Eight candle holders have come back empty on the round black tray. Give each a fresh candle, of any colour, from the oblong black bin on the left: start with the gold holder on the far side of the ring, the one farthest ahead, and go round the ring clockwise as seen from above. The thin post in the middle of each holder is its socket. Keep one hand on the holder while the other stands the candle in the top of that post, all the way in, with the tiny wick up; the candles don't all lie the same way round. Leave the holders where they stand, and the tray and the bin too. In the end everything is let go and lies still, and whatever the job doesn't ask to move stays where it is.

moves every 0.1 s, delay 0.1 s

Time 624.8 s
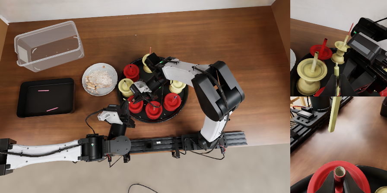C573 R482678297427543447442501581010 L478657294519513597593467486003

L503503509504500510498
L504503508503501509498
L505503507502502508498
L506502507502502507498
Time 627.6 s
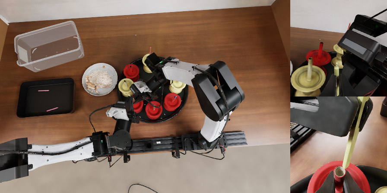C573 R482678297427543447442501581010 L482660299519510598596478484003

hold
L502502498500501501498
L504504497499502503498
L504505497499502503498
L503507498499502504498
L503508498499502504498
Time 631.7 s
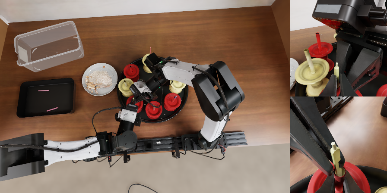C573 R482678297427543447441501581010 L484668298521516597597507478003

L501498501499499497498
L501498501499499497498
L501497501499499497498
L501497501500499496498
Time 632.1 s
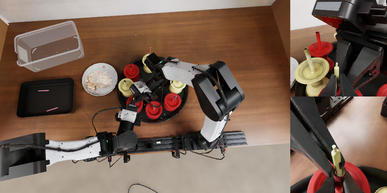C573 R482678297427543447441501581010 L484668298520516597597506478003

L501497501500499497498
L501498501
L501498501
L501498501
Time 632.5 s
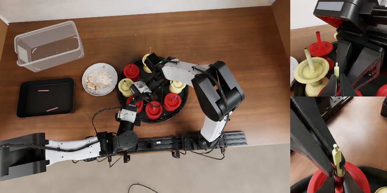C573 R482678297427543447441501581010 L484668298520516597598505479003

L502498501
L502498500
L502498500
L501498500
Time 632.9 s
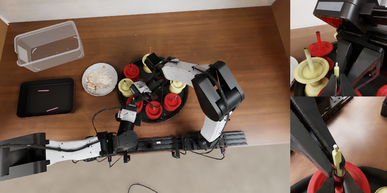C573 R482678297427543447441501581010 L484668298520516597598505479003

L501498500
L501498500
L501498500
L501498500
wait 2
L501499500500500499514
L501499500500500500511
L500499500500500500507
hold
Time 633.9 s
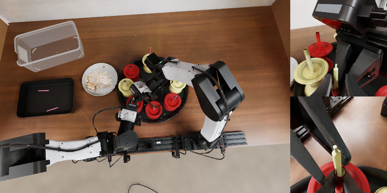C573 R482678297427543447441501581010 L485667298520516597598505479014

hold
hold
R500500500500500500508 L492489495498498498500
L485477490495496496500
L487466491497494488500
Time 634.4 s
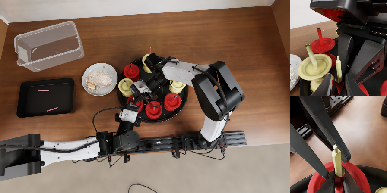C573 R482678297427543447441501581010 L483669297519521596597513478014

R500500500500500500514 L481465502495488479500
L471474512492485480500
R499499500499500501496 L476481512494487481500
R500495500498500502506 L479489517492488481500
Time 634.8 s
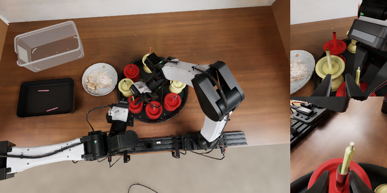C573 R483679297428546447441501581021 L475659297511526596599501488014

R501494500498500502511 L476500523490488485500
R500494501498500502508 L479501521490491488500
R505490507499501503500 L482503521489493489510
R509485513499503503500 L481504524488493489510
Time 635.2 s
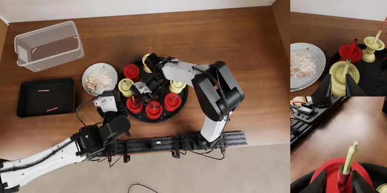C573 R483679297429546447441502581029 L466658304500533594599486505016

R507484515500503504500 L484504521490494490506
R501484521501506504500 L482506518489495490500
R496484526501509504500 L478507518488494490500
R495485524500510503500 L480505515490495491500
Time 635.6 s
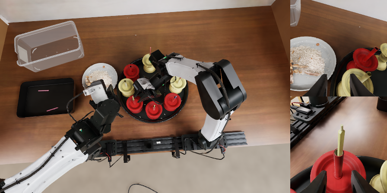C573 R486677301426546450445502583029 L456660311491544590595477521023

R492485528499514503500 L480505514489496490500
R489485531498517502500 L475506513488495489500
R492487524494516500500 L479504512490496491500
R494493520490516498500 L479504511490497490500
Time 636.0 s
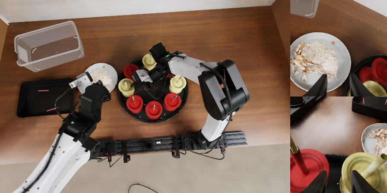C573 R482675312418545464456493589029 L445662315485555582588470536023

R493496523490516498500 L475504512489495490500
R495496520491514498500 L478502511491496491500
R500499510490510497500 L477502506492496490500
R502500503492506498500 L471503501491494490500
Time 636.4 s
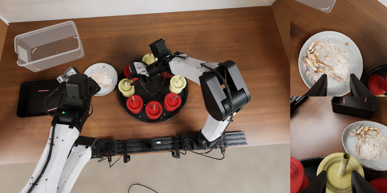C573 R478673320414544474469495595029 L435664318483566573580466550023

R502500500494504499500 L475501501493495492500
R502499500496502500500 L475501500493496491500
R503500499496502500500 L471501497491494490500
R503499498497501500500 L473500497493495492500
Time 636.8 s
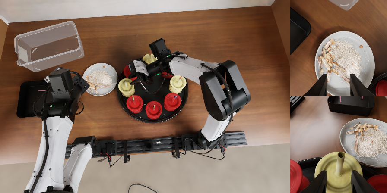C573 R478673321414545475472499596029 L424666316482576562569465563023

R502500498 L472500499494495492500
R501499498 L469502497492494491500
R501498498 L471500499493495492500
R501498498 L470501500493495492500
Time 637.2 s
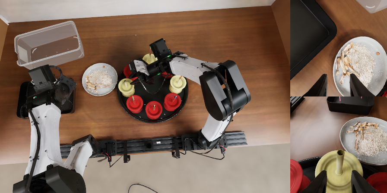C573 R479674321414545476473501596029 L413668313484585550557467575023

R500498498 L467502499492493492500
R500498498 L470502500494494493500
R500498498 L468502502493493493500
R500497499 L464502503492492492500
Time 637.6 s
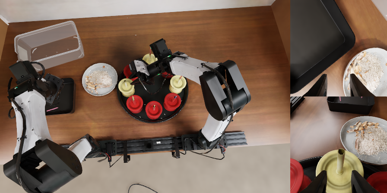C573 R479674321414545475473501596029 L402670312488591539545470584023

R500498499 L468502505493493494500
L467504506493493493500
L465503508492491492500
L466503509493491493500
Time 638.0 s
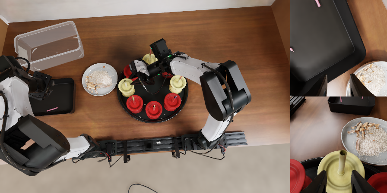C573 R479673320414544475473502596029 L391671313494596528533476591023

L466508509492491493500
L465512508491489493500
L467514507492489494500
L469521505492489494500
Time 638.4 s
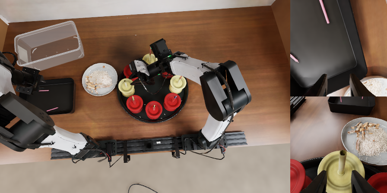C573 R479673320414544475473502596029 L380674317501598518523482596023

L469525504491488494500
L469528503490488494500
L477521500492491496500
L480517499494492497500
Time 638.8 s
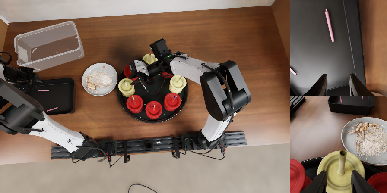C573 R479673320414544475473502596029 L372682319509599509511490599023

L481514499494493498500
L481516499494493498500
L484517497494494498500
L486514496495494498500
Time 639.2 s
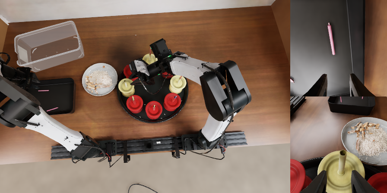C573 R479673320414544475473502596029 L367686320512599505505494600023

L488511496496495499500
L489510496496496499500
L490510496496496499500
L489511496496496499500
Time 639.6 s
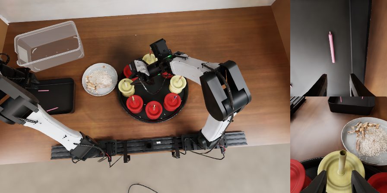C573 R479673320414544475473502596029 L365689321514599503502497600023

L489511495495496499500
L491509495496497500500
L493507494497498500500
L495505494498498500500
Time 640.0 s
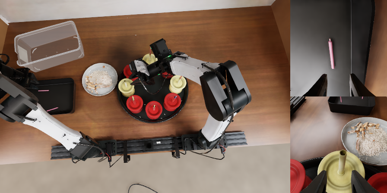C573 R479673320414544475473502596029 L363691321516599501500499600023

L495504494
L495505494
L496505494
L496504495
L498502497
